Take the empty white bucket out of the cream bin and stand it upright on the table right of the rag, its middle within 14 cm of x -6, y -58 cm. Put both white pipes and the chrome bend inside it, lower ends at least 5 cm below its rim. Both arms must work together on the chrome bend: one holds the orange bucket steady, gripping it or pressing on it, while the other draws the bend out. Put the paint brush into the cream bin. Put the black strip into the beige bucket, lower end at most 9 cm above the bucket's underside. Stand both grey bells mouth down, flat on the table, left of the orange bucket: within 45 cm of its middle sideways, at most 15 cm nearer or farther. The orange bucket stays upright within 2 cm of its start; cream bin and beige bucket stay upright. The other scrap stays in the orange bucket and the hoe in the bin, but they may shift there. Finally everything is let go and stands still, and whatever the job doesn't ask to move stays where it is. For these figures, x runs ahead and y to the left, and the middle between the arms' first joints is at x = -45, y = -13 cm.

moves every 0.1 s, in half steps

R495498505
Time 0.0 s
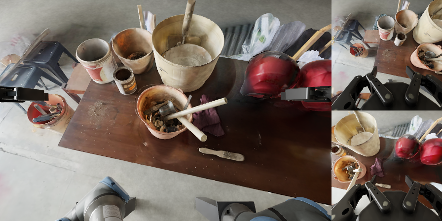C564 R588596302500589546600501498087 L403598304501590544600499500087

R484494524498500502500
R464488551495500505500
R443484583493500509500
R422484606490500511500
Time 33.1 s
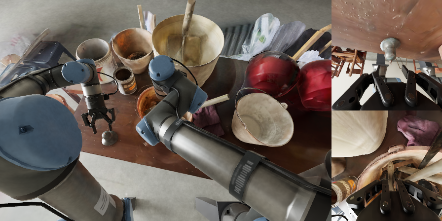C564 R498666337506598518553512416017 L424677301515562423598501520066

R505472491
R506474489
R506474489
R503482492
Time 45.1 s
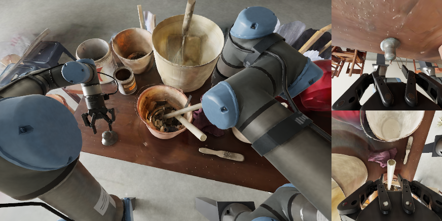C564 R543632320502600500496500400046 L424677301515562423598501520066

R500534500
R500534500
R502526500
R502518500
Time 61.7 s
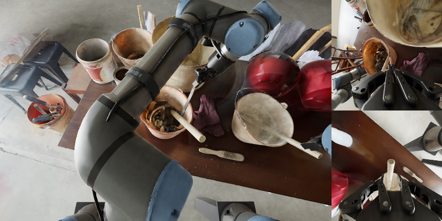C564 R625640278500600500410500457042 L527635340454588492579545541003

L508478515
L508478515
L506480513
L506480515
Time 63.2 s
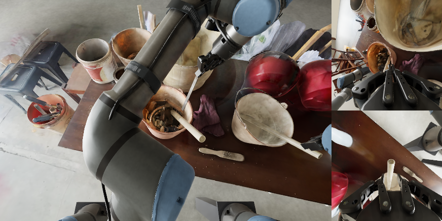C564 R625640278500600500410500457042 L526616342457590497582540541003

L446298468522508485496
L433286448526510486496
L425294434526510486496
L432320442522510489496
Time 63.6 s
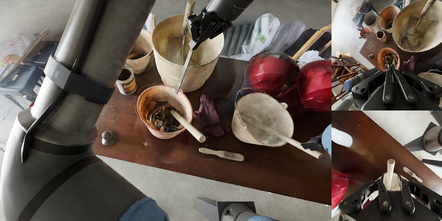C564 R625640278500600500410500457042 L515580334465593513587527541003

L457396461513504494496
L486466486
L488474488
L498498498
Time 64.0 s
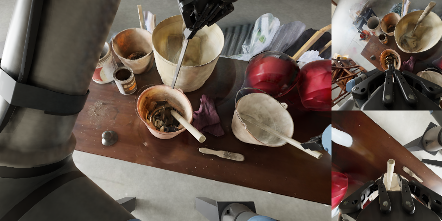C564 R625640278500600500410500457042 L510567329468593519588522541003

hold
hold
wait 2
L494502515501494496496
L477514559504476486496
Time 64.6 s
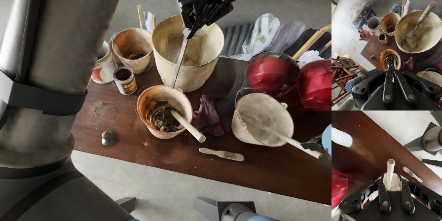C564 R625640278500600500410500457042 L509567330469593518588521543003

L450532624510450473496
L412548687514426462496
L369556731519408452496
L323556755522398447496
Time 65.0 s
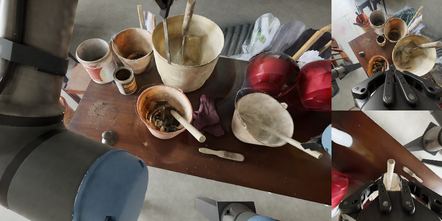C564 R625640278500600500410500457042 L491575364485597517560495580003

L373538665515434466496
L347534662515434466496
L307532670520426462496
L325526648517434466496
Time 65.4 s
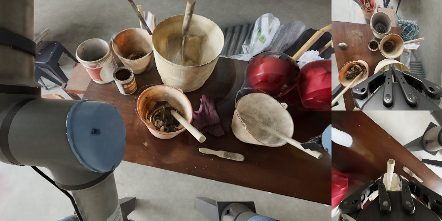C564 R625640278500600500410500457042 L459581397499597525513476596003

L327522620517444470496
L321518607516446472496
L278520619519436468496
L359514568513460480496
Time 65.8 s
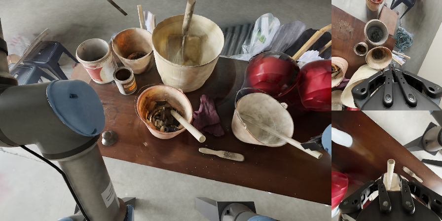C564 R625640278500600500410500457042 L427584416505593536475467591003

L435508529505484491496
L485506506
hold
L500504502
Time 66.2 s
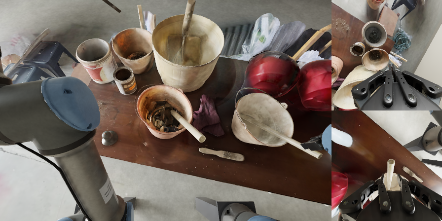C564 R625640278500600500410500457042 L422585418506593537471466589003

hold
hold
L500506500
hold
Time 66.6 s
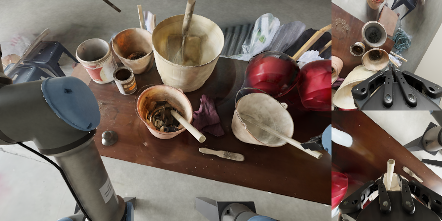C564 R625640278500600500410500457042 L422585418506593537471466589003

hold
L514574512488500500496
L545754525460504500496
L543740522462504500496
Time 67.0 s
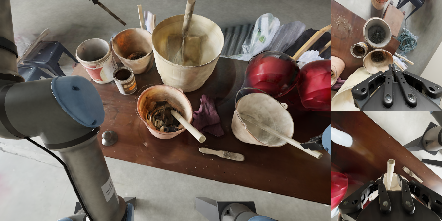C564 R625640278500600500410500457042 L426608421507597525472478593003

L560814503449506503496
L553756485457506504496
L545718482463504505496
L511562492490502503496
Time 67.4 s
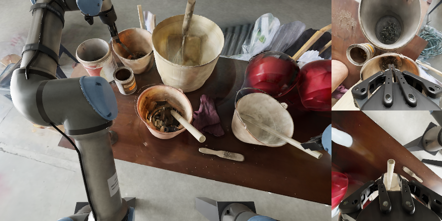C564 R625640278500600500410500457042 L434649419505600501475500597003

L500504498
hold
hold
hold
L502506500
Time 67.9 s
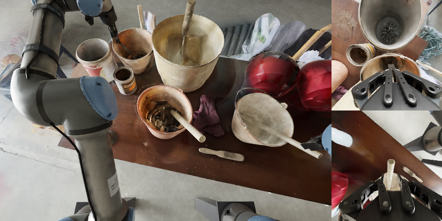C564 R625640278500600500410500457042 L434649419505600501475500597003

L502514500
L500520500
L500520500
L500514500
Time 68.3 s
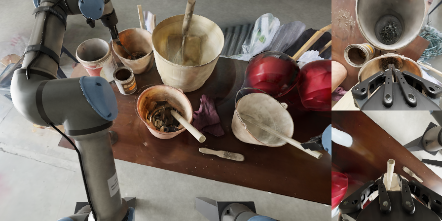C564 R625640278500600500410500457042 L434652419505600501475500597003

L500512500
L500508500500500500522
L500504500500500500522
L500500500500500500522
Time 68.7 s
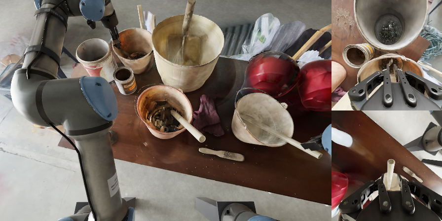C564 R625640278500600500410500457042 L434654419505600501475500597021

L500500500500500500510
hold
hold
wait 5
L500488500
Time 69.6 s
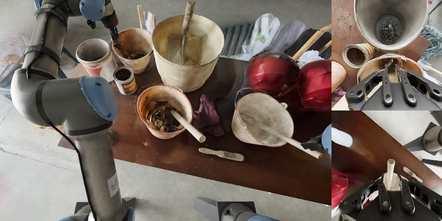C564 R625640278500600500410500457042 L434653419505600501475500597025

L498476500
L498466500
L498468500
L498470500
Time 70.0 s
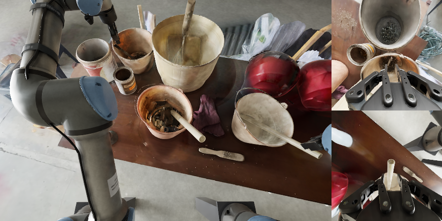C564 R625640278500600500410500457042 L434648419505600502475500597025

L496472499
L496486499
L498496500
L500506500
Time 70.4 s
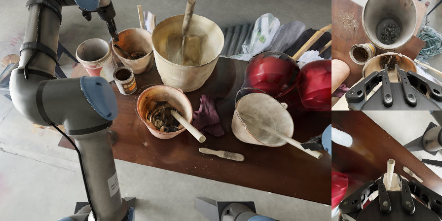C564 R625640278500600500410500457042 L434644419505600502475500597025

L500506500
L498506500
L498506500
L500506500
L500504502
hold
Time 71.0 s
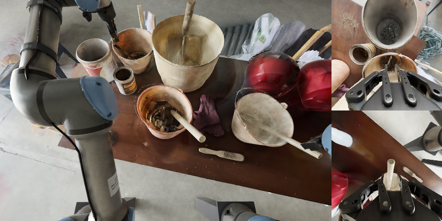C564 R625640278500600500410500457042 L433645419505600501475500597025

hold
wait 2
R495500505
R479496519500502502500
R452492537497502504500
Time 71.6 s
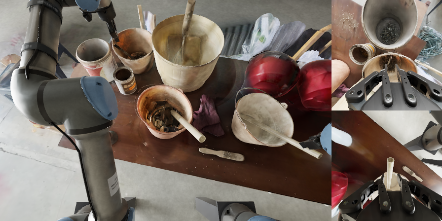C564 R623639280499600500409500458042 L433645419505600501475500597025

R423486555497504508500
R398484564495504507500
R375480569493506509500
R351478567491506509500
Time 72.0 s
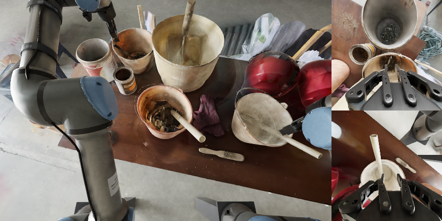C564 R607637290495600498408495460042 L433645419505600501475500597025

R333474561489508508500
R319474546487508506500
R312472529485508506500
R310474513483508504500
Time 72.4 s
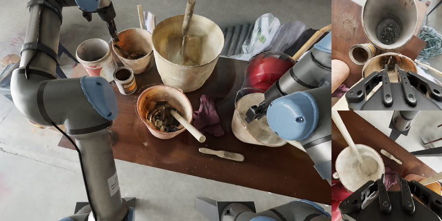C564 R576632299490599490407487466042 L433645419505600501475500597025

R315474495484508502500
R325476482484508498500
R339476470486506496500
R362480464486506496500
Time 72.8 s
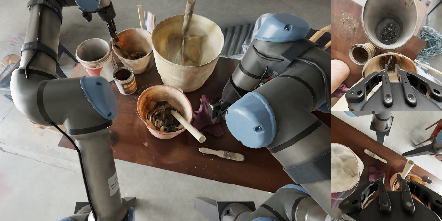C564 R540627296490598480405485473042 L433645419505600501475500597025

R386484461488504496500
R416488467490504497500
R449492478494502497500
R477496491
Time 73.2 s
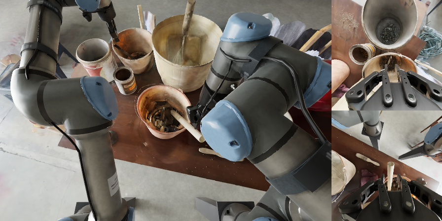C564 R526625291491597475404485475042 L433645419505600501475500597025

R494500497
hold
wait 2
R498512498502500500507
R497522493502500500507
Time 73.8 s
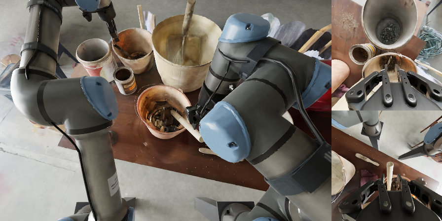C564 R526626290491597476404485475045 L433645419505600501475500597025

R497530492504500501507
R497530492
R499530492
R499530492502500500500
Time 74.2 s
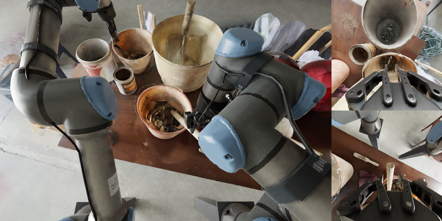C564 R525631289491597477404485475049 L433645419505600501475500597025

R499528492
R497530493
R497530493
R497530493
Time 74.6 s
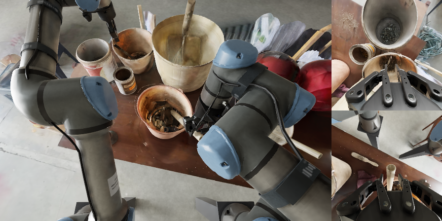C564 R525637288491597478404485475049 L433645419505600501475500597025

R499522494
R499514496
R498506498500500500460
R498502500502500500460
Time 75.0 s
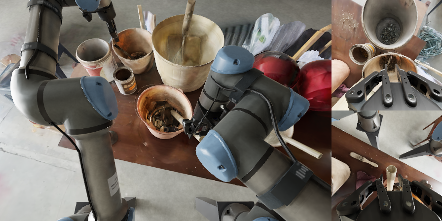C564 R525639287491597478404485475048 L433645419505600501475500597025

R500500500500500500460
R500500500500500500466
R502500500500500500474
R500500500500500500474
